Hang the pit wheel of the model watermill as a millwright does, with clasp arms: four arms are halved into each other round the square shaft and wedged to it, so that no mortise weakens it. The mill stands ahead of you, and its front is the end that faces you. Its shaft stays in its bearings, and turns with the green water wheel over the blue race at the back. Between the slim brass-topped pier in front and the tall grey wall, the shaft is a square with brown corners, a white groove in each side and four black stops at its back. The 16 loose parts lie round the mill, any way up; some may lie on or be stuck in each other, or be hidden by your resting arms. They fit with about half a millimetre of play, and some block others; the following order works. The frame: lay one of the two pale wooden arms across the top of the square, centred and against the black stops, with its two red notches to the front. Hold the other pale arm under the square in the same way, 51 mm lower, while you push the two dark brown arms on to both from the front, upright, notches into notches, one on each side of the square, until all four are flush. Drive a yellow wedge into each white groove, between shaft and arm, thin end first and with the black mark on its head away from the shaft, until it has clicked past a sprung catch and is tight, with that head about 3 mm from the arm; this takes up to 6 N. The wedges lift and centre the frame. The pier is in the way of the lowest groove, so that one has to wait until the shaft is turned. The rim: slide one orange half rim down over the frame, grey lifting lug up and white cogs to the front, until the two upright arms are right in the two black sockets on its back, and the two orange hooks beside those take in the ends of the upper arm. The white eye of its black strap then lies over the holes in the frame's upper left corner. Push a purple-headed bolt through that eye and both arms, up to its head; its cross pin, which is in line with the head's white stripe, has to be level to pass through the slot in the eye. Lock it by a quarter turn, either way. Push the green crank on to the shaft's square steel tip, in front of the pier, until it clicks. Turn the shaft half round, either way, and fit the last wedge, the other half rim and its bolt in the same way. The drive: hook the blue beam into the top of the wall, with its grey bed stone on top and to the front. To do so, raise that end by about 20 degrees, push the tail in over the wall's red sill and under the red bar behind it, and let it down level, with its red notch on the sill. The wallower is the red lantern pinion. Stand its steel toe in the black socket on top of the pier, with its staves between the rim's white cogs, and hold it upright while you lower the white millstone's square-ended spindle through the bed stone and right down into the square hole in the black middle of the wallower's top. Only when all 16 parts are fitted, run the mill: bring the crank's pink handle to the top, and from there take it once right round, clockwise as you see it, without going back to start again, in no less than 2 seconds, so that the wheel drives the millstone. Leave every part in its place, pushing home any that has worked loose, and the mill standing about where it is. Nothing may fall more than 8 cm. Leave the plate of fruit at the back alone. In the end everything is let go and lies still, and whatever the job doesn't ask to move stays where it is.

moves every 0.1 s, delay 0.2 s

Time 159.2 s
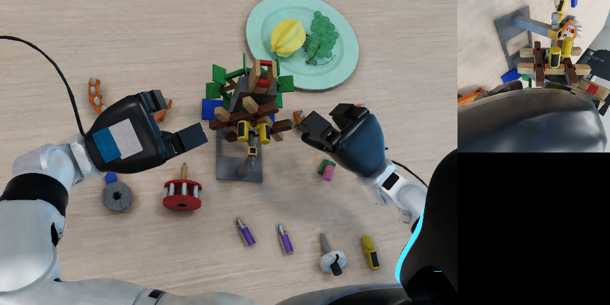C563 R561652331434561543434425506026e611630272 L508634313564567538575435488026e476607262

R495495500 L483497499499496502500
R497497500 L485501499497495503500
R498499500 L488505497495494502500
L490505497495495502500
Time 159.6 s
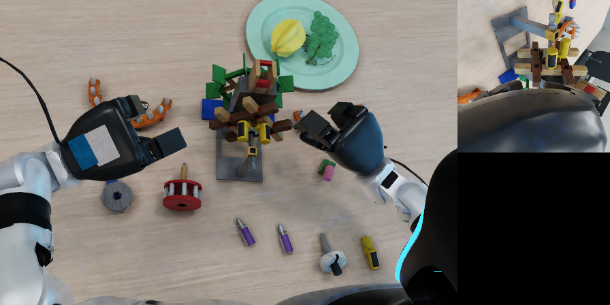C563 R560651331433561543435424505026e610630272 L502634312561569539577436492026e476611258

L491503498496495500500
L491503498496495500500
L490504497496495501500
L492503498497496501500
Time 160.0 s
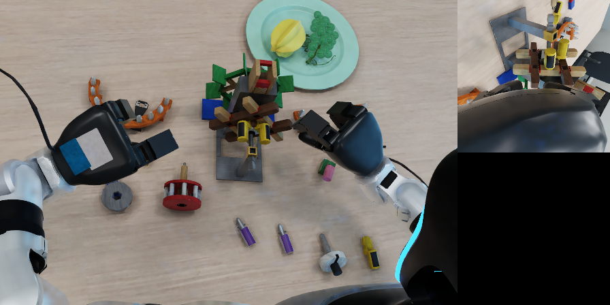C563 R559651331433560543435424504026e610630272 L500635311559571539577437498026e476611257

L495501499498497500500e500504496
L497500500e501504497
L497501499
L497501499
